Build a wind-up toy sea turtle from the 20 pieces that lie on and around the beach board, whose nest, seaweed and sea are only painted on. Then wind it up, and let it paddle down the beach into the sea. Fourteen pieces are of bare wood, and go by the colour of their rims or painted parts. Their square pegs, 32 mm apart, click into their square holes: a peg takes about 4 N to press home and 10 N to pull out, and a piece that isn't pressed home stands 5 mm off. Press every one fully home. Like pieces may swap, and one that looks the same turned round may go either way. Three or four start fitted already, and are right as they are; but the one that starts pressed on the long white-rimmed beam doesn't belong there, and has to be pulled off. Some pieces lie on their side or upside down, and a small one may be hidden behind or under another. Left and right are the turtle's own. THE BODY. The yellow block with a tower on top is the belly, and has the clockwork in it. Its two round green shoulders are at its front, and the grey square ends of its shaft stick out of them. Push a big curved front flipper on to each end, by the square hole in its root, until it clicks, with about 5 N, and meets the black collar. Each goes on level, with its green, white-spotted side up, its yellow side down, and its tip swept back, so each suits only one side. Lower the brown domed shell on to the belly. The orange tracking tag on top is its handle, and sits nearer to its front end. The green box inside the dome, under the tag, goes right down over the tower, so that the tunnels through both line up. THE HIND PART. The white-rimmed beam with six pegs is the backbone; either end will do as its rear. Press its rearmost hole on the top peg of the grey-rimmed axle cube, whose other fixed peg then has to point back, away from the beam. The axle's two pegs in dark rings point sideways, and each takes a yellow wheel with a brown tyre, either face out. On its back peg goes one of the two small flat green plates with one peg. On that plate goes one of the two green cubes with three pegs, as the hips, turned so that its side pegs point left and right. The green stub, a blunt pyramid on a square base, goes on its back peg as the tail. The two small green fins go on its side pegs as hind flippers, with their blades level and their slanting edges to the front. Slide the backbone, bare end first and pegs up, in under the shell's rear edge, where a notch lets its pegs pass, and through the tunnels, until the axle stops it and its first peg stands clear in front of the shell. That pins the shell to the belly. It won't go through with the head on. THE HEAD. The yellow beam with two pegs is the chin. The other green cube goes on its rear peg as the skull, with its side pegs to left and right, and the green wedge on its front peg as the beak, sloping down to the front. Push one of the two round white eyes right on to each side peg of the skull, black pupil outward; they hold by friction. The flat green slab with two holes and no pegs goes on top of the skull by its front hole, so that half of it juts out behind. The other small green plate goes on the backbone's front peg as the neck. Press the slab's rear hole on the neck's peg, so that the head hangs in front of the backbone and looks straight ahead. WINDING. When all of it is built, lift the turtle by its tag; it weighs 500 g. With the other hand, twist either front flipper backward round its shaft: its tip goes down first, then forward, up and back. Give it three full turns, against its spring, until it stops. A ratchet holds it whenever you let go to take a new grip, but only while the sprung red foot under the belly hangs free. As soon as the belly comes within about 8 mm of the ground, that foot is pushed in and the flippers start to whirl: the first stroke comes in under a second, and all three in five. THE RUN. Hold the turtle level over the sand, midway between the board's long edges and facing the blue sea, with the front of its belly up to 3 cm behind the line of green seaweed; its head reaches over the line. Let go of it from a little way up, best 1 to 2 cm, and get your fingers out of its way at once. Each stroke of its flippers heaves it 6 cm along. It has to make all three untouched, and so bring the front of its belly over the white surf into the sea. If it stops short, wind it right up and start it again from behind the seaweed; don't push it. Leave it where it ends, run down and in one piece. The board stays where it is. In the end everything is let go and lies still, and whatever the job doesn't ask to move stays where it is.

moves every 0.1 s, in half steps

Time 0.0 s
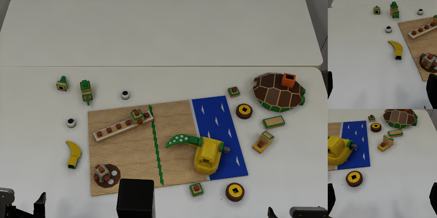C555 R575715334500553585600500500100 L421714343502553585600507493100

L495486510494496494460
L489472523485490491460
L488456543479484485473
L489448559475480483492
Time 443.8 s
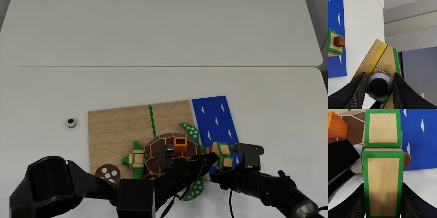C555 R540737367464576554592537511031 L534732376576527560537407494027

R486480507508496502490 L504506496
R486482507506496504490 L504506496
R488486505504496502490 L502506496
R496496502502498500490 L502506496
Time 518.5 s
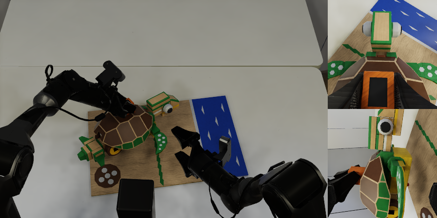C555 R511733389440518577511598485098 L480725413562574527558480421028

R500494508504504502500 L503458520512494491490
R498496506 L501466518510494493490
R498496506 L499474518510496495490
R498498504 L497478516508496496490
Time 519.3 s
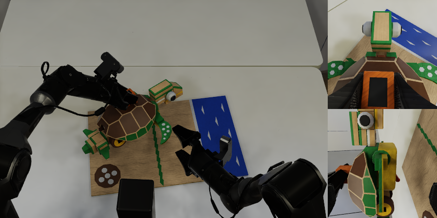C555 R511732390441517579510599486098 L481718416565569532559481421028

R498502500500500500500 L496506504500500502490
L494510504
L494510504
L496508504
L496508502
L496508502
L496510504
L496508504
L494508504
L494508504
L496510504
L496508502
L496508504
L496508504
L496508504
R491504513498500498500 L494510504
R483506525 L494508504
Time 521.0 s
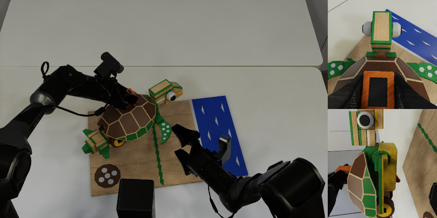C555 R510732391441517579510599487098 L481718416565569532559481421028

R478508531498500496500 L496508504
R476510531 L496510504
R478510529498500494500 L496508504
R481510525 L496508504
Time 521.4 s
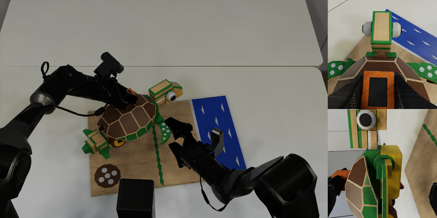C555 R506732397441517579511599487098 L481718416565569532559481421028

R485510519 L496508504
R489512515 L494508504
R491512513 L494510504
R491510513 L496508502
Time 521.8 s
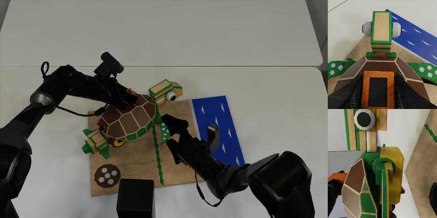C555 R504733400441517579512599487098 L481718416565569532559481421028

R491510513 L498508502
R493510510 L496508502
R496508506 L496508502
R498508502 L496508502
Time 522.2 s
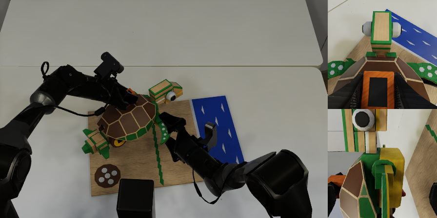C555 R503734401441517579512598487098 L481718416565569532559481421028

R500504498 L496508502
R502500496498500500500 L496508502
R502500496498498500460 L498508502
R502502498498500500460 L498508502
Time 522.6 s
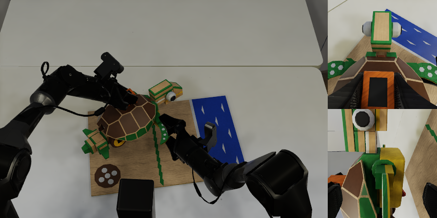C555 R503734401441517579512598487075 L481718416565569532558482421028

R502502498498500500460 L498506502
R502500496498498500460 L498506502
R502500496498500500460 L498506502
R500500496498500500465 L498504502
